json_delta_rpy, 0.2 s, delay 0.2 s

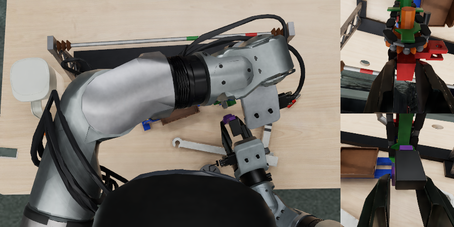R 228 -97 76, 91 32 -26, 34 -94 3, 24. L 297 -74 231, 25 9 -96, -34 94 0, 20. Camera 109 20 821, 18 0 -98, 2 -100 0

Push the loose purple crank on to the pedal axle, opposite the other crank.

{"right": {"position": {"x": 2.8, "y": 1.3, "z": -0.3}, "grip": 0.00}, "left": {"grip": 0.00}}
